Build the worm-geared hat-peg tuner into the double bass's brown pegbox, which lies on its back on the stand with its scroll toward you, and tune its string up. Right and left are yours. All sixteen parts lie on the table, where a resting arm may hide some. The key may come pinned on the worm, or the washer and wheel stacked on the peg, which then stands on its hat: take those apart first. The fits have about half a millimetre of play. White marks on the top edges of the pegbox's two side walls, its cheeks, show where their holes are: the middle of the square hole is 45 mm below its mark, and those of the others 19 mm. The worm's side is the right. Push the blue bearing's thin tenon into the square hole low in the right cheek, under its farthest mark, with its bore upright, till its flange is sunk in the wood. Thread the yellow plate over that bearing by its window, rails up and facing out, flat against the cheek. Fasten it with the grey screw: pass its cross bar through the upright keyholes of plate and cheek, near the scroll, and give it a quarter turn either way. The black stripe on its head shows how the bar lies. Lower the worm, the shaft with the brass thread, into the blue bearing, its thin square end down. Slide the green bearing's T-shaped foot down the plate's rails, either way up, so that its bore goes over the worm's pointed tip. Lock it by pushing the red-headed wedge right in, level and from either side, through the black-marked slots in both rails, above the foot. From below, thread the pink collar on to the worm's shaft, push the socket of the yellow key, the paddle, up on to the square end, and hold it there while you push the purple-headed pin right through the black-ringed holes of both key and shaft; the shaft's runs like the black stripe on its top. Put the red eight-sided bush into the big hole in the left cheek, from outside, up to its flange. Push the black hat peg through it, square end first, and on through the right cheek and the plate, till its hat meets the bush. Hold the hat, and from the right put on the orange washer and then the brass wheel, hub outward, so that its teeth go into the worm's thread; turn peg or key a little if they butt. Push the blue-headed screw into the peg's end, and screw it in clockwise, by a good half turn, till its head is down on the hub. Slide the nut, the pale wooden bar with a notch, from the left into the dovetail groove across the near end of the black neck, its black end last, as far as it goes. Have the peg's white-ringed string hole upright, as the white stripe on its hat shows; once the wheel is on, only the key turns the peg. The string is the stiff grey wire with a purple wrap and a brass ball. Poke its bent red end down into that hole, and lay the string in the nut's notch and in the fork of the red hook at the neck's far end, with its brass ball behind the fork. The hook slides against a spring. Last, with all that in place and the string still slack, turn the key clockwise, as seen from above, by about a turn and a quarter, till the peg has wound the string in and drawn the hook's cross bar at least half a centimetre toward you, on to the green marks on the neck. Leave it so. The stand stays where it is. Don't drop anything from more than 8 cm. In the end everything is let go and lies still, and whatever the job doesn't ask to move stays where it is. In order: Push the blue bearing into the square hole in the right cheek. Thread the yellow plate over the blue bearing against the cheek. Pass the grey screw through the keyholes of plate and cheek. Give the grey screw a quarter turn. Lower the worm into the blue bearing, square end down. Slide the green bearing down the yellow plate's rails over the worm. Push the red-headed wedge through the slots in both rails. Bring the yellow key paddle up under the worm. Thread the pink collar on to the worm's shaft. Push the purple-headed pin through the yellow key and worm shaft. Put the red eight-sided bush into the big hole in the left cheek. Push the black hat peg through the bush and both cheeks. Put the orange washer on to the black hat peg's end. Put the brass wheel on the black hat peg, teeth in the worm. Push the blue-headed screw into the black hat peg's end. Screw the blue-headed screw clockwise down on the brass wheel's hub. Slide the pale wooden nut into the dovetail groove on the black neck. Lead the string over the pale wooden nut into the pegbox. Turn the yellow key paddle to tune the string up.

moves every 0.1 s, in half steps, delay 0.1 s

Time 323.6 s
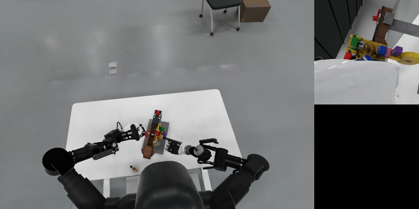C560 R503754338427486567506596527021e602715287 L471754344563576482523504597020e392682287

R498498499477500505490e499456519
R497496500474498506490
R498496499477498505490
R498498499478500504490
R498498499480500503490e494468515
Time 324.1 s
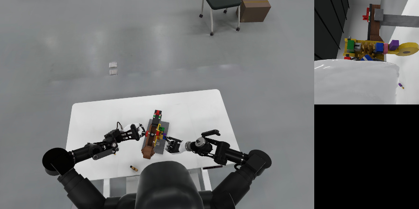C560 R503754338428497569500600505021e602708290 L471754344563576482523504597020e392682287

R498498499482498505490e494462515
R497496500488498504490
R498498499490500503490
hold
Re495484507
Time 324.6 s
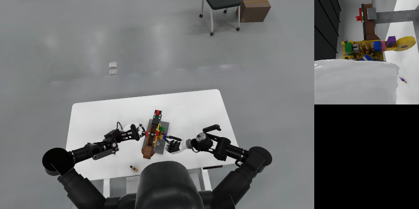C560 R503754338428503569497600493021e601703292 L471754344563576482523504597020e392682287

Re497484505
R497496500
hold
hold
hold
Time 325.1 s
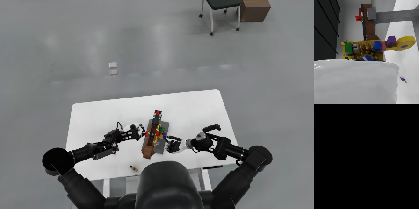C560 R503754338428504569497600492021e601702293 L471754344563576482523504597020e392682287

hold
R498500499494500501490
R498500499492500501490
R498498499488498504490
R498498499483498503490e491468513
R498498499482500505490e487462515
R497496500483500503490
